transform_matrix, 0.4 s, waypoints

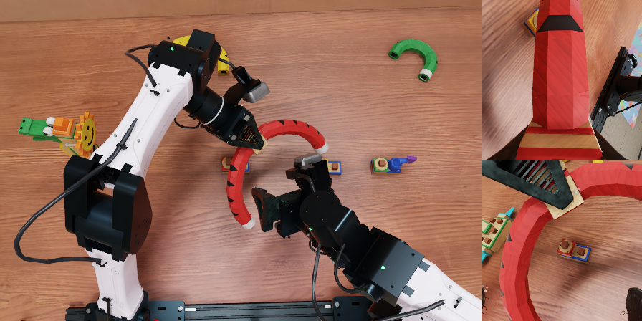R 222 -39 200, 68 48 -55, 35 -88 -33, 91. L 316 2 190, -28 -68 -68, -56 -46 69, 31. Camera 19 24 908, 34 1 -94, -2 -100 -1
right matrix: 0.642 0.347 0.684 0.222 -0.038 -0.876 0.480 -0.039 0.766 -0.334 -0.549 0.200; gripper: 0.091
left matrix: 0.780 -0.557 -0.284 0.316 -0.574 -0.456 -0.681 0.002 0.250 0.694 -0.675 0.190; gripper: 0.031

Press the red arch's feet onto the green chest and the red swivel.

right matrix: 0.591 0.467 0.657 0.227 0.141 -0.862 0.486 0.002 0.794 -0.195 -0.576 0.154; gripper: 0.092
left matrix: 0.666 -0.706 -0.240 0.326 -0.677 -0.437 -0.592 0.033 0.313 0.557 -0.769 0.194; gripper: 0.000
